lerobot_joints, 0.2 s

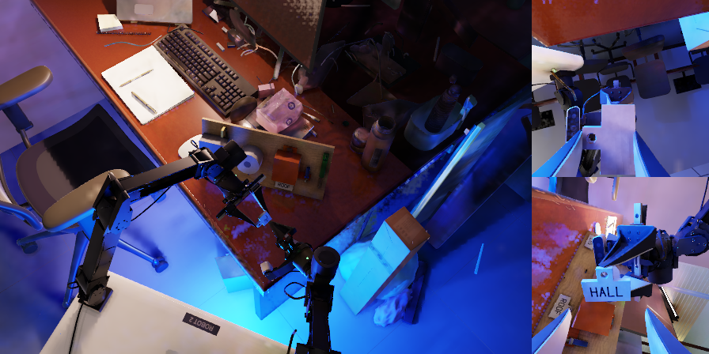R joints 11 72 26 34 -50 -112, 303 -112 161, 47 87 -14, -11 21 97, 68. L joints -30 119 101 -50 61 -97, 325 -59 152, -30 -84 -45, 87 -44 24, 44. Camera -153 -269 1244, 47 19 -86, 37 -93 0
{"right_j1.pos": 11.2, "right_j2.pos": 71.9, "right_j3.pos": 26.0, "right_j4.pos": 33.8, "right_j5.pos": -50.0, "right_j6.pos": -112.3, "right_grip.pos": 77, "left_j1.pos": -29.7, "left_j2.pos": 119.3, "left_j3.pos": 101.5, "left_j4.pos": -50.3, "left_j5.pos": 61.1, "left_j6.pos": -96.5, "left_grip.pos": 51}

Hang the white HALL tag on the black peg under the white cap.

{"right_j1.pos": 11.2, "right_j2.pos": 71.9, "right_j3.pos": 26.0, "right_j4.pos": 33.8, "right_j5.pos": -49.9, "right_j6.pos": -112.3, "right_grip.pos": 78, "left_j1.pos": -29.9, "left_j2.pos": 121.6, "left_j3.pos": 104.2, "left_j4.pos": -51.9, "left_j5.pos": 63.3, "left_j6.pos": -98.8, "left_grip.pos": 0}
